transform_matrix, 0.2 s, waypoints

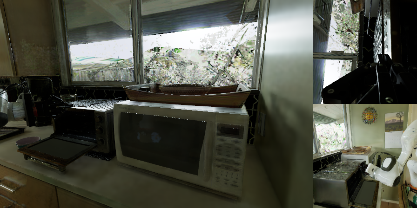R 493 199 275, 89 -46 0, -1 -2 -100, 6. Camera 33 -579 428, 85 48 -19, 49 -87 -2
matrix: -0.459 -0.007 0.888 0.493 -0.888 -0.021 -0.459 0.199 0.022 -1.000 0.003 0.275; gripper: 0.006

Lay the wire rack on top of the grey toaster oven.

matrix: -0.468 0.017 0.883 0.494 -0.884 0.006 -0.468 0.198 -0.013 -1.000 0.012 0.265; gripper: 0.000
